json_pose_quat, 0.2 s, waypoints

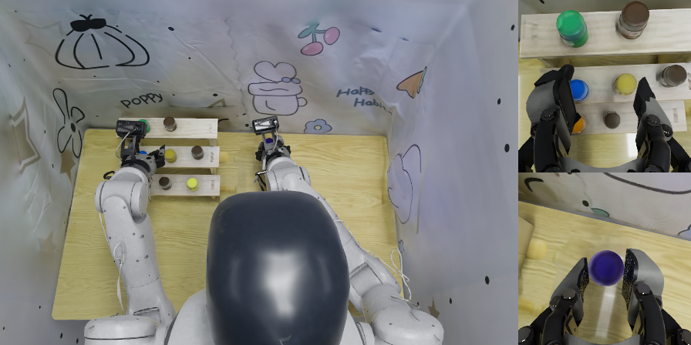R 559 -28 131, 75 16 -64, 22 -98 0, 34. L 506 294 225, 78 -5 -63, -6 -100 0, 56. Camera 28 10 1288, 36 -1 -93, -1 -100 0
{"right": {"position": [0.559, -0.028, 0.131], "rotation": [0.045, -0.901, -0.098, -0.420], "gripper": 0.034}, "left": {"position": [0.506, 0.294, 0.225], "rotation": [0.013, 0.902, -0.027, 0.431], "gripper": 0.056}}

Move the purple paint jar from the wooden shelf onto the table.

{"right": {"position": [0.556, -0.066, 0.091], "rotation": [0.025, -0.904, -0.056, -0.422], "gripper": 0.022}, "left": {"position": [0.519, 0.280, 0.231], "rotation": [0.004, 0.904, -0.002, 0.428], "gripper": 0.055}}
